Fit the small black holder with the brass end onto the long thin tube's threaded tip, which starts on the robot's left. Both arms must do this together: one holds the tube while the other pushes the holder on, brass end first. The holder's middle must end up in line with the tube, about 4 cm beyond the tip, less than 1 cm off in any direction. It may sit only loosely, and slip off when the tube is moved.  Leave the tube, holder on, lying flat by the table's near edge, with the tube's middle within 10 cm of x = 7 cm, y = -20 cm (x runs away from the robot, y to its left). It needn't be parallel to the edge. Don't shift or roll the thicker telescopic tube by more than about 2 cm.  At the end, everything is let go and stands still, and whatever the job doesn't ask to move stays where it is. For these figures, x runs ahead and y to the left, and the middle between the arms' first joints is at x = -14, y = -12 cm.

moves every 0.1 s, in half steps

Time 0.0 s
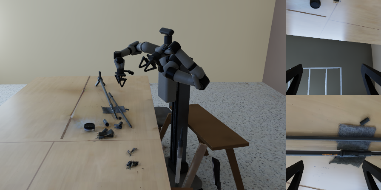C520 R453661753498600504533504406089e489596827 L497601648425560471537501407090e592621645

R497506501498512499500 L496520492510506502500
R497512503499522497500 L494540481521514501500
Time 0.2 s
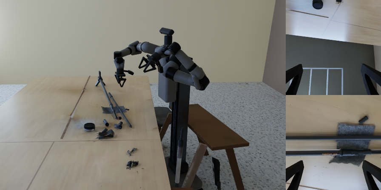C520 R452661753498600503528503404089e489596828 L496604648425561476534505406090e592623645

R492522505498538495490 L487572465534520500493
R492530505496550492490 L483588460544526501493
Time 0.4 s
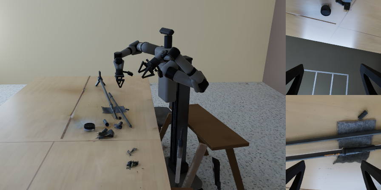C520 R451663753500600501513501401082e490595828 L494613645424565492525517405085e591628646

R493532508496556492487e509472503 L475610459548524492490
R494532506495556492493e508472501 L468618465546520485494
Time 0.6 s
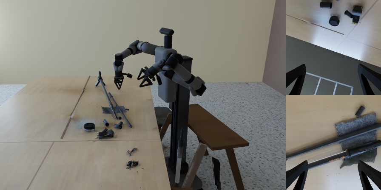C520 R451668753505600499493499400073e491594829 L491625641427568509519533407078e587633646

R486528508496556494489 L458624480539510476490
R479524505496558494493 L452624491531500469493
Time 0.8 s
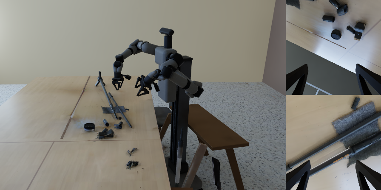C520 R449670753505600496473498404066e491592829 L487639639435573521521543412071e584633644

R490530505495558492488 L448616509521488459490e491440454
R492532504495556492492 L446610521513478454494e489412443
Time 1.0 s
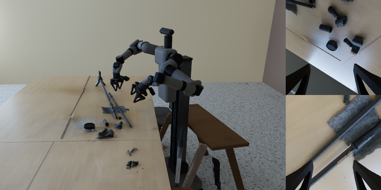C520 R447672753506600493453496412058e491593829 L480649640444579523532547418065e582628639

R493534508496556492489 L451604529505470451492
R492534504495556492493 L459602543501466449500
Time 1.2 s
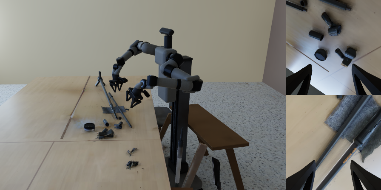C520 R446675754507599490436497423051e491594829 L475661643456588518551541424060e579619634

R493532502493558491488e496504492 L458576544499460455494
R492532499493558491492e493506491 L459564543496458458500
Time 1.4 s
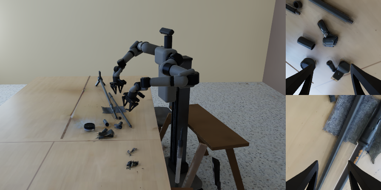C520 R448681754510598486421499438042e491595828 L471669648468594514567533433056e571605629

R478524501495558496489 L457550537490458462495
R474518497494556498493 L453566547490450458500e305344522
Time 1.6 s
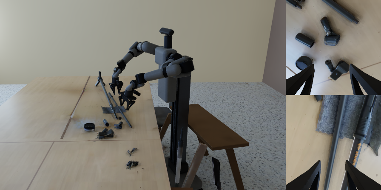C520 R444682754507598482410498456035e490597828 L466669649474596508577526441053e560589628

R494542494498536495493 L462594563491440450495e297410543
R501560492499516497500 L466600575493438449500e305464557
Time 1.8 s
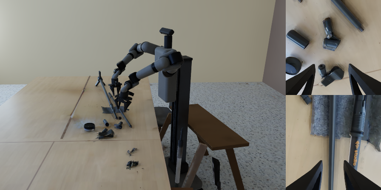C520 R443686753506598481406499465031e490601827 L461675654486599502591513460050e543581631

R506554489e492534486 L480598565495460462500e351504552
R506540496e493518489 L495590543497484478500
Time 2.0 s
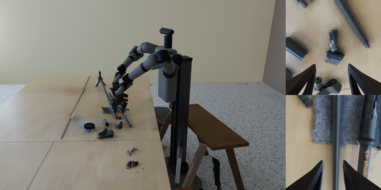C520 R446693752509598480406502467030e489605826 L459684660498600498595502470049e529581636

R492512497 L505568517502492490500
R485496499 L496542511
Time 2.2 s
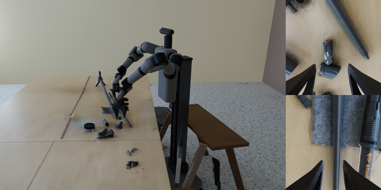C520 R446693751508598480406501467030e489606825 L460691662502600499596498472049e525584638

R492498504 L494518506
R492498504 L493504502e492496505
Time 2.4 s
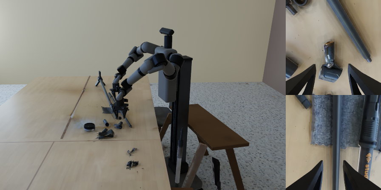C520 R446693751508598480406501467030e489606825 L459692662501600499596499472049e524585638

R492500505 L496498501e494492504
R492498504
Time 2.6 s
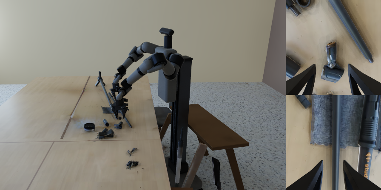C520 R446693751508598480406501467030e489606825 L459692663501600499596499471049e523585639

R494500504
L501504496
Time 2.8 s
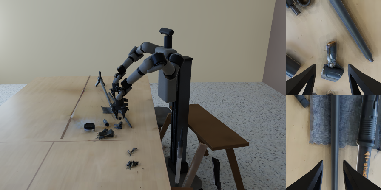C520 R445693751507598480406500467030e489606825 L459692663501600499596499472049e523584639

hold
hold
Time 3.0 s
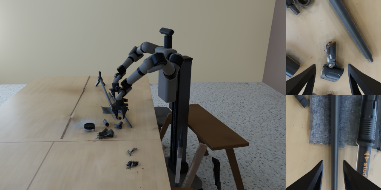C520 R445693751507598480406500467030e489606825 L459692662501600499596499472049e523585639

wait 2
R497522503 L498516499
R493546508 L499532497
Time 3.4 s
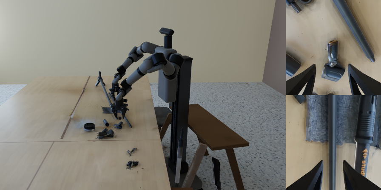C520 R443695753505598481405499467030e489607825 L458693662500600499596500473049e523585639

R496556505 L503550499500500500495
R508558496 L506558502500502500495
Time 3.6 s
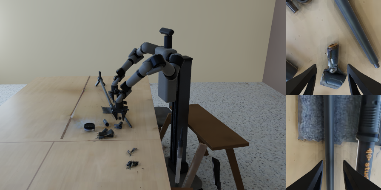C520 R442701754505598481405499468030e489610824 L458698662500600500596500474045e522588639

R509544493 L504550501
R509532493 L502538501e481516512
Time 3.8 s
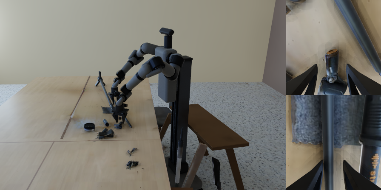C520 R442704754505598481405499468030e489613823 L458703662499600500596500473044e520591640

R506516494 L500526500e481508510
R506508494 L500518500
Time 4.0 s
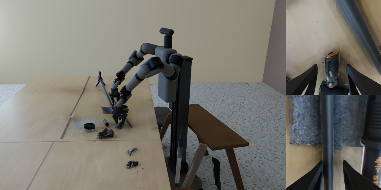C520 R442705753505598481405499468030e489614823 L458705661499600499596501473044e518592641

R506502494499500497470 L501510504501500498460
R508502496499500497470 L503506503501500498460
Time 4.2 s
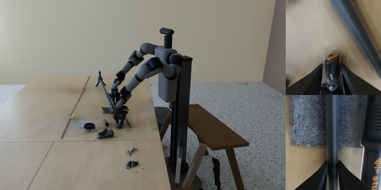C520 R442705753505598481405499468015e489614823 L458706662499600499596500473024e518592641

R508502496501500498485 L502502501500500500471
R507502498501500498486 L501502503500500500481
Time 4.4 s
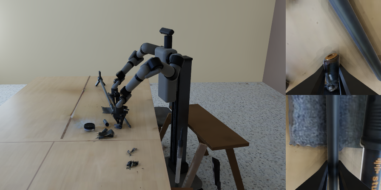C520 R442705753505598481405499468015e489614823 L458706662499600499596500473020e518592641

R506502496499500497486 L502502501500500500481
R505502498499500497486 L502502501500500500481
R505502498
R504502499
R503502497
R503502497
hold
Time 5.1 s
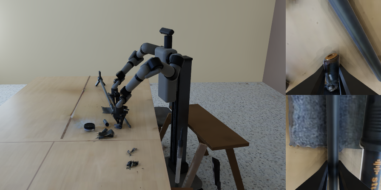C520 R442705753505598480405499468015e489614823 L458706662499600499596500473020e518592641

hold
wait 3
R502482501 L499480502
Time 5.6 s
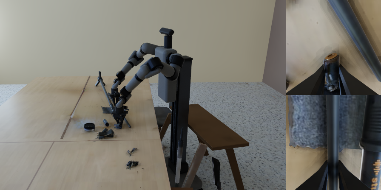C520 R442705753506598480405499468015e489614823 L458706662499600499596500473020e518592641

R504464501 L499460502
R530456505499502502490 L509430493
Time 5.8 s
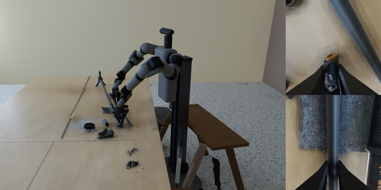C520 R446704752509597479405502468015e489612824 L460703663500600500596500472020e520590640

R547456511502506505490 L510406478497496501490
R567472516502510505490 L546432451497480501490
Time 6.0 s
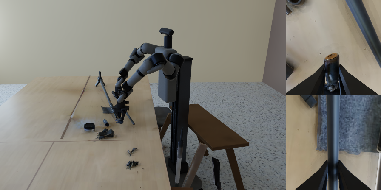C520 R452700752507598479404501471015e491608826 L462694660499600499597500474020e525584638

R582486519502512505490 L581468429499466502490
R589494520502512505490 L603494423502460501490
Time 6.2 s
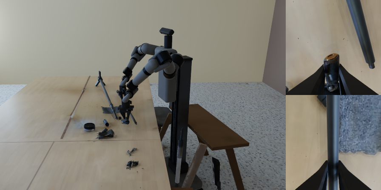C520 R462699754506598479403501475015e493604828 L474694652502600499599498488020e533581634

R587494519501512503490 L592492429501466503490
R567492516501510503490e509458503 L580484427498468506490
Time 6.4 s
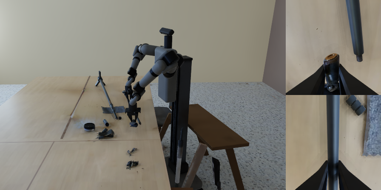C520 R473701755507597479402503479015e495601829 L485695645504600500600496501020e543580631

R550490514502508505490e505462498 L575484427497468508490
R512496507501506509490 L564490442498472506490
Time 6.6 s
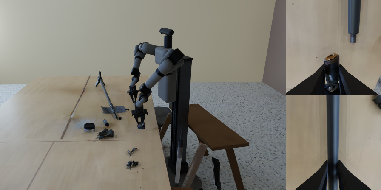C520 R480701756508597479402505482015e495599829 L496696638504600500599496514020e549577630

R487506500500502513490 L546492449498476506490
R490516503502500507490 L521514471498488506490
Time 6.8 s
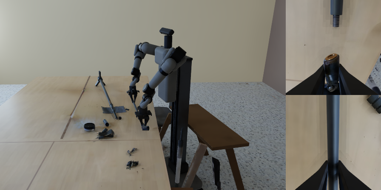C520 R479702756505598479402501483015e495599829 L500696634502600500598498521020e551575630

R490520503 L507538492
R489510500e491496490 L497546509
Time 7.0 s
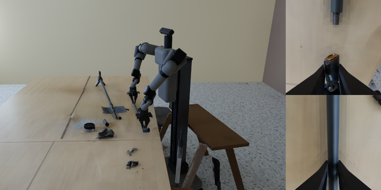C520 R481705757506598480402503483015e495601829 L501700634502600500598499521020e552578629

R485500499e489484490 L498544512
R472488494497500508490 L491524518
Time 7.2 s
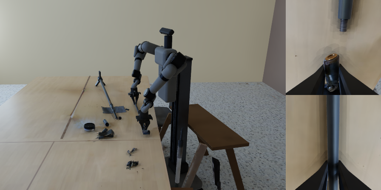C520 R482705757507598481402504483015e494600828 L501704636501600500598499521020e552583628

R470488495497500509490 L493508519
R482490498498500506490 L493498512e491498501
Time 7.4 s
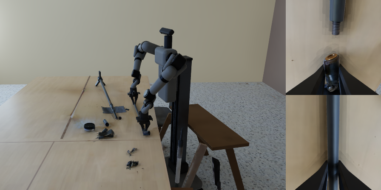C520 R481705757506598480401503483015e494600827 L501705637501600499598499522020e552584628

R482492498500498506490 L492494505e490492503
R487492495 L494494498
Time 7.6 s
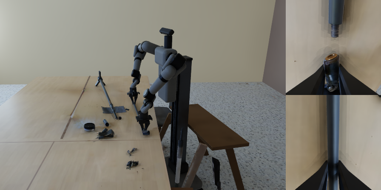C520 R480705757505598480402502483015e494600827 L500705637501600499598499522020e551584628

R492494497 L494494500
R496496499 L494494500
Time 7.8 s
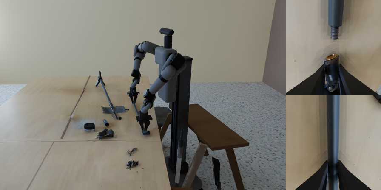C520 R480705757505598480402501482015e494599827 L500705637501600499598499522020e551584628

R496498501 L494496500
L496496501
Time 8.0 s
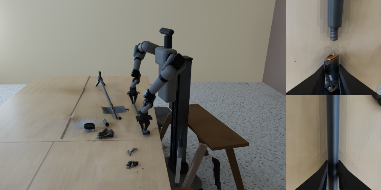C520 R479704757504598480402501482015e494599827 L500705637501600499598499522020e551584628

L496496501
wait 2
L498500512
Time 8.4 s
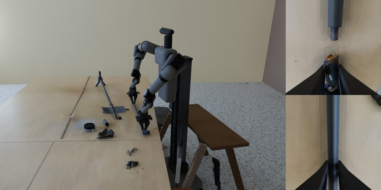C520 R479704757504598480402500482015e494599827 L500705637501600499598499522020e551584628

L498504523500498500490
L501506526
